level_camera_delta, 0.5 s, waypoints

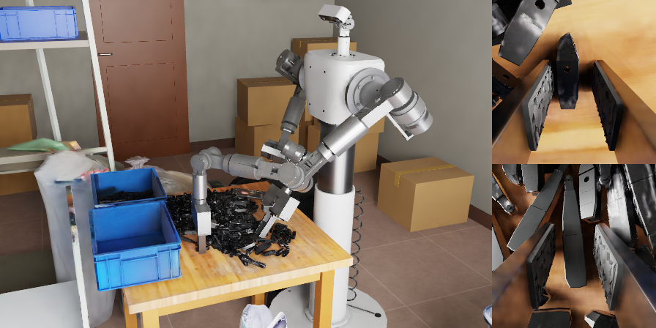R 55 888 1704, -52 82 -25, -36 6 93, 26. L -154 893 1600, 0 100 0, 22 1 -97, 26. Camera 906, 0 34 94, 100 0 0

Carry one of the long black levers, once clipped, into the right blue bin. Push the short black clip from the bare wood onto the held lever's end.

R502502498505490502474 L500502501500499500474
